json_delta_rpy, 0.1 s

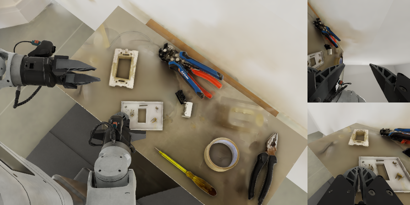R 264 49 15, 60 47 -65, 61 -79 0, 2. L 273 122 234, 59 -81 0, 0 0 100, 67. Camera 133 -180 1105, 20 16 -97, 63 -78 0

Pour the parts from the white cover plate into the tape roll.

{"right": {"grip": 0.00}, "left": {"grip": 0.86}}
